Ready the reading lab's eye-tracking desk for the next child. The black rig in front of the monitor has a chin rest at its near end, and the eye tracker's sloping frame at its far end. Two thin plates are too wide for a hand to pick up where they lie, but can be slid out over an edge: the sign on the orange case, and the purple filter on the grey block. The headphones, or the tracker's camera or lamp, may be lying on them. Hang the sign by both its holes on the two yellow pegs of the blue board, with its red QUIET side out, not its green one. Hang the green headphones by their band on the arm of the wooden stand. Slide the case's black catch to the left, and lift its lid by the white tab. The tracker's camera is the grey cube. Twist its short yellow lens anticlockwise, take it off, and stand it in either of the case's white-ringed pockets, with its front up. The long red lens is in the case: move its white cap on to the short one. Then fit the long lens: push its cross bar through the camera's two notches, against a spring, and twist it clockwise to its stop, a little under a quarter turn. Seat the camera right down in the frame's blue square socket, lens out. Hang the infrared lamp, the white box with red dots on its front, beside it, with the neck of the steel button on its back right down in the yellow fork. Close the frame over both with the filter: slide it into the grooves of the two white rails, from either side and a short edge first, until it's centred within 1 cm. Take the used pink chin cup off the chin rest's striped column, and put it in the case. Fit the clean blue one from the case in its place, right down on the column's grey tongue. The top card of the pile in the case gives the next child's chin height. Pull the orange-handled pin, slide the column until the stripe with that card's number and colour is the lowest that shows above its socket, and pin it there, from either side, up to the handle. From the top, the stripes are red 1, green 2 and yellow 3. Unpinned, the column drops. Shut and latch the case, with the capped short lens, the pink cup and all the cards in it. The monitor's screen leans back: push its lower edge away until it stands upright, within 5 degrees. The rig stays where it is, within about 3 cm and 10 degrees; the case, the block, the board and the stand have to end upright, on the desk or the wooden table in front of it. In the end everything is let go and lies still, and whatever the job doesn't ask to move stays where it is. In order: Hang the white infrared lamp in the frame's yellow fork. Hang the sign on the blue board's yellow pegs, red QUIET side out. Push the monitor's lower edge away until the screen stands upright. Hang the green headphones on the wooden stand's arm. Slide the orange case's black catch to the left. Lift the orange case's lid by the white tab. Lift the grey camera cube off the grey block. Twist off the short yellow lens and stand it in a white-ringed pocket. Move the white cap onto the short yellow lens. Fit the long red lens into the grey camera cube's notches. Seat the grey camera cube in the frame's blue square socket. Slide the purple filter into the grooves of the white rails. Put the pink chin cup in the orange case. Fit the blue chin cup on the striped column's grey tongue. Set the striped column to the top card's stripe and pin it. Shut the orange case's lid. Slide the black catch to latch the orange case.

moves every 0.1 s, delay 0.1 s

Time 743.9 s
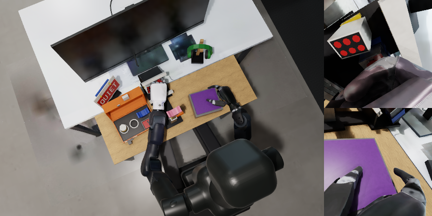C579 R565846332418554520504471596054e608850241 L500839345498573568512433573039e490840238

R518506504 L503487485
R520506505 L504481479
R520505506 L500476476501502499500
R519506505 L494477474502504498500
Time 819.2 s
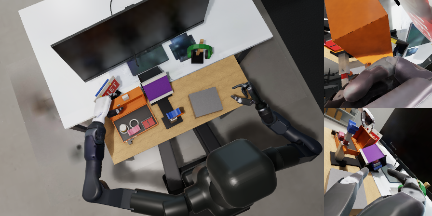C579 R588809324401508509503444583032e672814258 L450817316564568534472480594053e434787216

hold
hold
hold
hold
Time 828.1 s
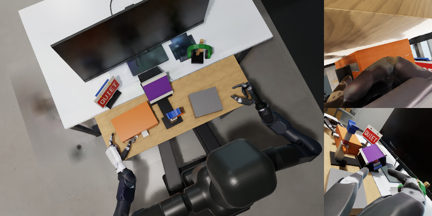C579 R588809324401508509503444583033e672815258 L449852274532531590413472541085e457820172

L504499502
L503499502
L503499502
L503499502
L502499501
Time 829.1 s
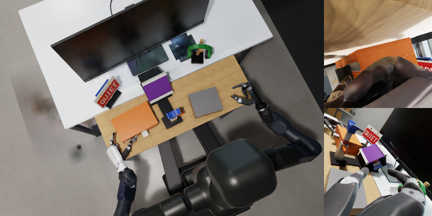C579 R588809324401508509503444583042e672815258 L450852274532530590413472541085e457820171

R500500500500500500530 L491481480504503500500
R500500500500500500516 L496471483507505501500
R500500500500500500508e495509493 L499473489507505501500
Re494511491 L502473493508505500500
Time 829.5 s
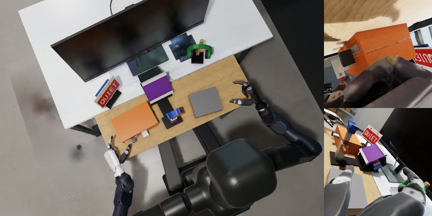C579 R587809324401509509503444583081e672815258 L449843269537524590415469543085e455815167

L507469495510506500500
L509466496510507501500e502495492
L508466497510507501500e503497492
L508466497511507500500
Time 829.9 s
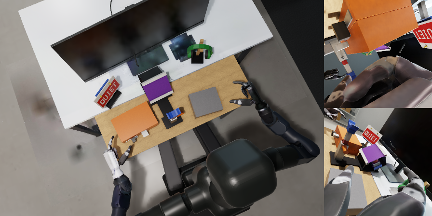C579 R588809324401508509503444583082e671817256 L452831268545511588420462546085e454811165

Re493511492 L508469497510506500500
Re492512491 L504480498506504501500
L503484498505503501500
L504484498505503500500e505504497
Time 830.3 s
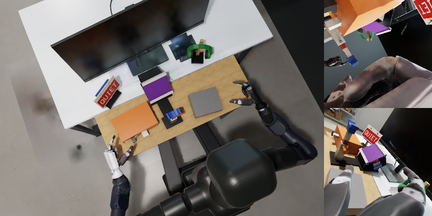C579 R588809324401508510503444583082e669819254 L456820267552501586423457547085e454810164

L504483498505503500500e506506496
Re493509493 L501486498505502500500
Re492511492 L501491498503502499500
L501493499502502500500
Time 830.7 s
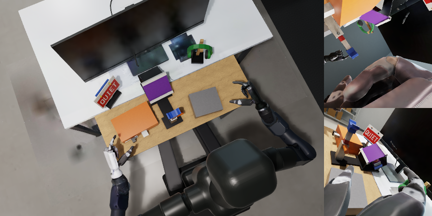C579 R587809324401508509503444583082e668821253 L457814267556496583426453547085e455812163

L501492499503502500500e512513496
L499492499503501499500e515516496
Re493509494 L498493498503500498500e512512497
Re491510493 L500494498502500499500
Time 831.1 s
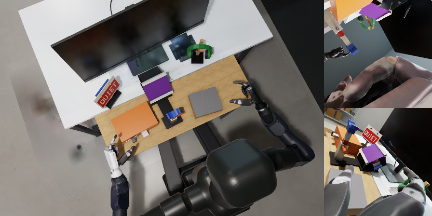C579 R588809324401508509503444583082e667822252 L459811268558494581427451549085e459816162

L499495498
L498499498
L497501499
L497501499
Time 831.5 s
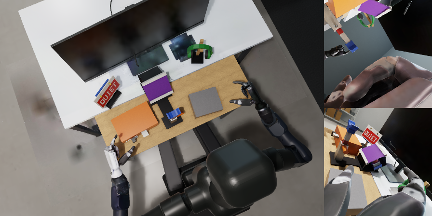C579 R588809324401508510504444583082e665824251 L459810267559492581428450548085e460817162

L497501499
L497501499
L498500499
hold
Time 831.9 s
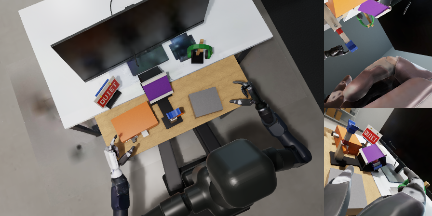C579 R588809324401508510503444583082e665825251 L459810267558492581427450548085e460817162

hold
hold
hold
hold
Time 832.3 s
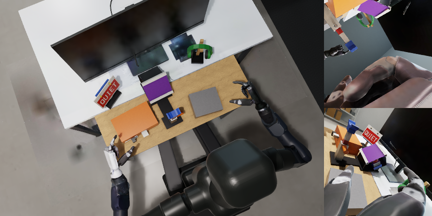C579 R588809324401508509503444583082e665825251 L459810267558492581427451548085e460816162

hold
hold
hold
hold
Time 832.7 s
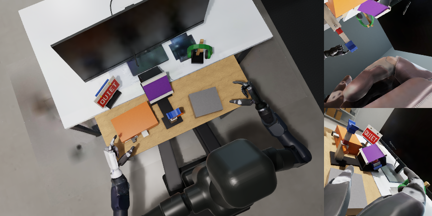C579 R588809324401508509503444583082e665825251 L459810267558492581427451548085e460816162

hold
hold
hold
hold
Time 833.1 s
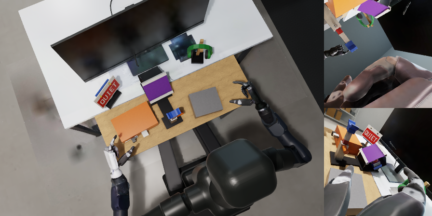C579 R588809324401508509503444583082e665825251 L459810267558492581427451548085e460816162

done
